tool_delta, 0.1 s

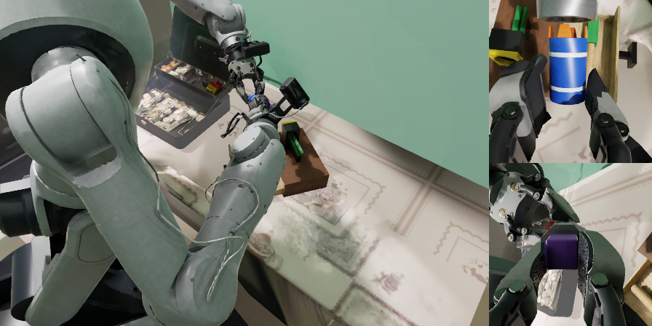R 49 612 759, 9 23 97, 62 75 -23, 26. L 22 648 829, 32 52 -79, -93 -1 -38, 29. Camera 844, 0 74 67, 100 0 0

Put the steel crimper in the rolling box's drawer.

R498498506500500500482 L500500500500500500483
